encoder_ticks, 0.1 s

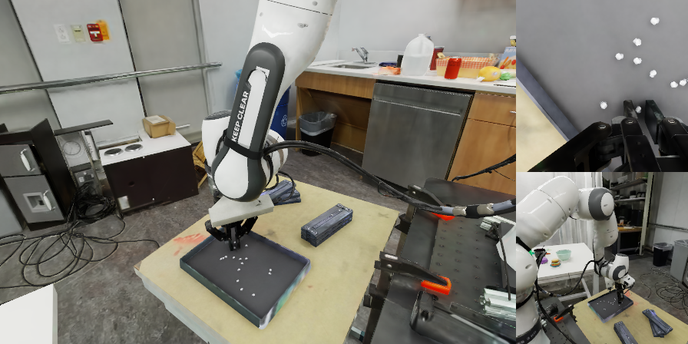R joints 11 53 0 -112 1 165 45, 560 110 -93, 0 0 -100, 57 82 0, 16. Camera 180 489 398, 54 -70 -47, -81 -59 -4
2177,2646,2046,774,2056,3922,2564,16

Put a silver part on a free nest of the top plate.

2177,2648,2046,774,2056,3923,2564,0
